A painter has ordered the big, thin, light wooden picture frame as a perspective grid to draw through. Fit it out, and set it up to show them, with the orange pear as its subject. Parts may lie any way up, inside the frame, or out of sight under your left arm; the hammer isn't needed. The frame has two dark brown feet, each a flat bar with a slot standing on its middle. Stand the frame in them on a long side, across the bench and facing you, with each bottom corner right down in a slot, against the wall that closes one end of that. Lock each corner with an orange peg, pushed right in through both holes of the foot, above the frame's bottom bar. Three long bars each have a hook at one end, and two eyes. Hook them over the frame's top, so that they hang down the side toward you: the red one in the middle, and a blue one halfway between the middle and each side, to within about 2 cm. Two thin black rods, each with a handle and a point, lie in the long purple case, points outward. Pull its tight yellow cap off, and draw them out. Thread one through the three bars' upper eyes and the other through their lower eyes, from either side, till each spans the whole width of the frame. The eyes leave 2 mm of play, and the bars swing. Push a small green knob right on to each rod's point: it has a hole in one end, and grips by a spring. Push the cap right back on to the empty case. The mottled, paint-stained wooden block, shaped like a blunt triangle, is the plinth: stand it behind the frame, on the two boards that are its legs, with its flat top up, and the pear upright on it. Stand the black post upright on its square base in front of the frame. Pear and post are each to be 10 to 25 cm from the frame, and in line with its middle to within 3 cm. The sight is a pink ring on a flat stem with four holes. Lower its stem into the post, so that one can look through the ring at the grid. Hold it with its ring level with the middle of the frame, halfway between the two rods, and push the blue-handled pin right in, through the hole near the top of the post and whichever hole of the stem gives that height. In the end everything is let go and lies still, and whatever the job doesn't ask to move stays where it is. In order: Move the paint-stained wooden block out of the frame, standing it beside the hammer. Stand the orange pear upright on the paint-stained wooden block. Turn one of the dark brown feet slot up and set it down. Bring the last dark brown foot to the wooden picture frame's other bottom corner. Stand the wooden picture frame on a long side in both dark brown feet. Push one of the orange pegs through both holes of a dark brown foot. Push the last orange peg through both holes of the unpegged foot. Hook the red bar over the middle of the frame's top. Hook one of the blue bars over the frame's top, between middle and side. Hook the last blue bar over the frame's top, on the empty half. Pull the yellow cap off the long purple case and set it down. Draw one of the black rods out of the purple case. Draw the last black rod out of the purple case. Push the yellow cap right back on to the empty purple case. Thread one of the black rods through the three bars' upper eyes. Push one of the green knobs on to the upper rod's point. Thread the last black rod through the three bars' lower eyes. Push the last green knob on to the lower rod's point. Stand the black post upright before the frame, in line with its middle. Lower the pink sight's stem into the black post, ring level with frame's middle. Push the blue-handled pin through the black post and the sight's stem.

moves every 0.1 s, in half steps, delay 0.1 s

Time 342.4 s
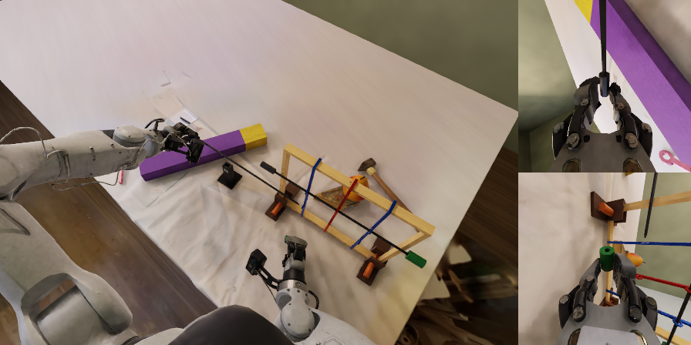C560 R525705316510542590524411539022e576639222 L442691402547561564464579451015e383603307

L514502488
L515500490
L515498490
L513498491
L509498495
